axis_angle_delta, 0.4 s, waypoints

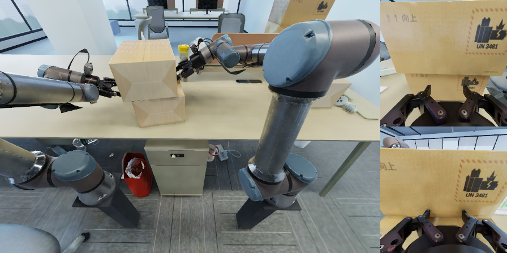R 461 77 185, -18 86 -47, 98 20 0, 87. L 382 334 137, 22 -90 -38, -97 -24 0, 88. Camera -278 -18 514, 72 1 -69, 1 -100 0

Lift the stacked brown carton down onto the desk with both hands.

right position: -0.3 -1.1 -0.2; rotation: -0.10 0.08 0.99 0.7; gripper: 8.7
left position: 0.1 -1.2 -0.5; rotation: -0.52 0.67 -0.53 0.1
